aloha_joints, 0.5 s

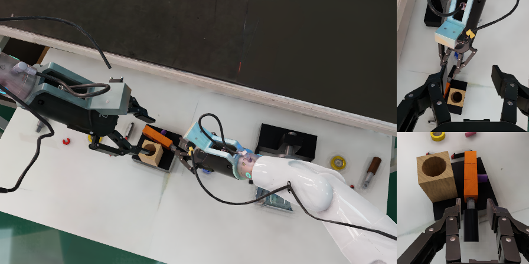R joints 80 -68 -79 65 -81 -35 42, 488 110 95, 26 72 -65, 93 -35 -2, 34. L joints -134 45 113 -49 35 89 -3, 425 150 327, 7 -63 -77, -100 -8 -3, 61. Camera 232 5 931, 34 7 -94, 20 -98 0
[-2.339, 0.794, 1.973, -0.848, 0.613, 1.550, -0.061, 0.64, 1.390, -1.192, -1.378, 1.134, -1.421, -0.610, 0.734, 0.36]

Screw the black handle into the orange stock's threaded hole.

[-2.340, 0.793, 1.974, -0.850, 0.613, 1.550, -0.062, 0.66, 1.352, -1.270, -1.343, 1.010, -1.376, -0.609, 0.624, 0.35]
